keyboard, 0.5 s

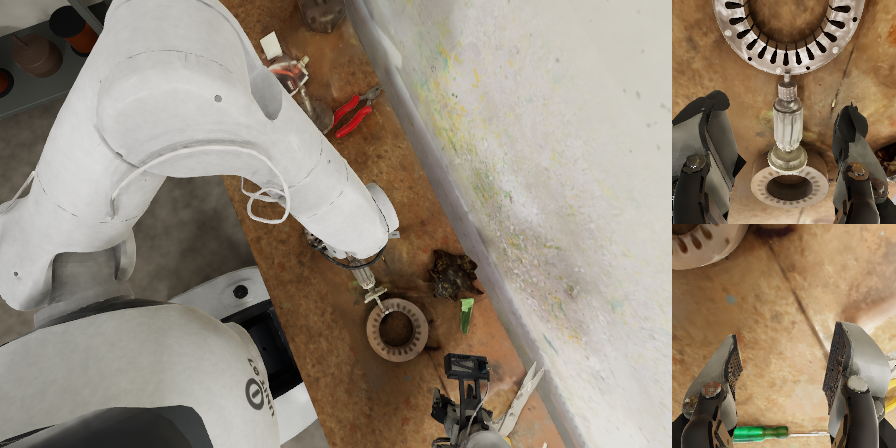R 227 794 -187, 2 96 29, 100 1 -9, 58. L 17 777 127, -6 99 10, 85 0 52, 63. Camera 909, 0 98 19, 100 0 0

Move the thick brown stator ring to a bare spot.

esc
